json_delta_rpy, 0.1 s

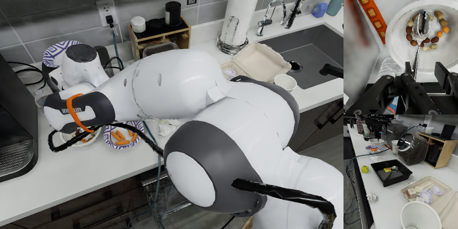R 741 48 115, 35 21 -91, -78 60 -16, 40. Camera 165 112 759, 43 -41 -80, -68 -73 0

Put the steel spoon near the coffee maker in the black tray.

{"arm": {"position": {"x": -0.3, "y": -0.3, "z": 0.0}, "grip": 0.46}}
